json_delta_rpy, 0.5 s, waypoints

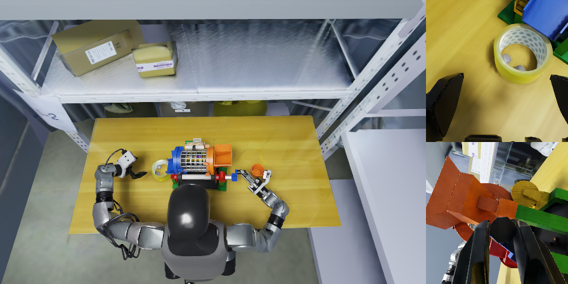R 276 -182 152, 71 70 10, 25 -11 -96, 18. L 312 265 124, 44 -61 -66, -81 -59 0, 80. Camera -82 -38 1116, 46 -2 -89, 0 -100 2

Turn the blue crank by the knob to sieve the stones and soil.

{"right": {"position": {"x": 21.5, "y": -3.9, "z": -28.1}, "rotation": {"roll": -0.1, "pitch": -0.1, "yaw": 0.0}, "grip": 0.00}, "left": {"position": {"x": -0.3, "y": -0.9, "z": -0.6}, "rotation": {"roll": -0.1, "pitch": 0.0, "yaw": 0.0}}}
